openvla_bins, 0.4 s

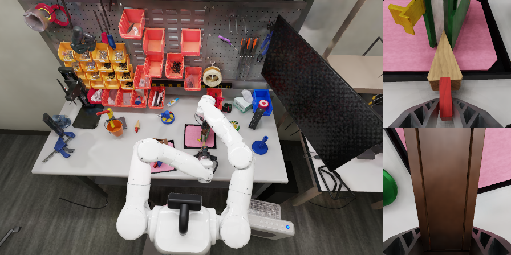R 111 -44 1297, 13 23 96, -93 -30 20, 32. L 79 162 1288, 5 -20 98, 100 6 -4, 10. Camera 1198, 1 -54 -84

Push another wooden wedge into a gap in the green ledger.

127 129 128 128 128 128 0 122 131 125 130 129 129 0
